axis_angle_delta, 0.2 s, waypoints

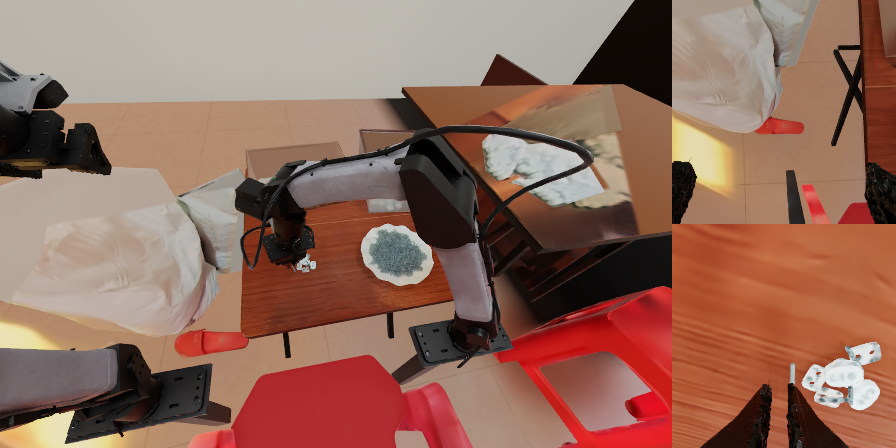R 229 40 33, 2 4 -100, 29 -96 -3, 12. L 273 348 306, 44 -2 -90, -3 -100 1, 94. Camera -104 28 577, 62 -17 -77, -19 -98 7

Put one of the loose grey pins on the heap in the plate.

right position: -0.4 -0.6 -2.8; rotation: -0.83 0.56 0.00 3.8; gripper: 1.2
left position: 0.0 0.0 0.0
